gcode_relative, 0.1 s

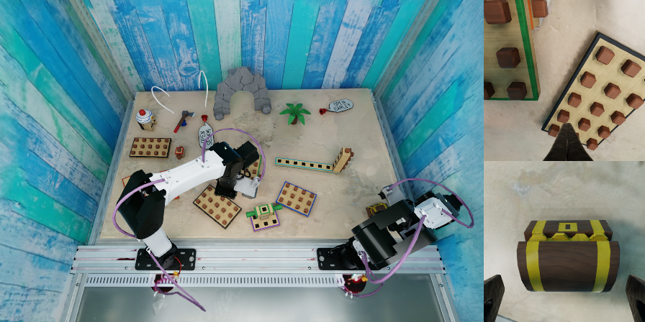R 137 -438 53, 37 15 -92, 36 -93 -1, 83. L 212 95 96, 7 7 -100, -98 21 -5, 0. Camera -152 25 943, 49 2 -87, 0 -100 -2

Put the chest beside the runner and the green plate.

T1 G91 G1 X0.7 Y-0.2 Z-2.2 A0.0 B0.0 C0.0 S83.8
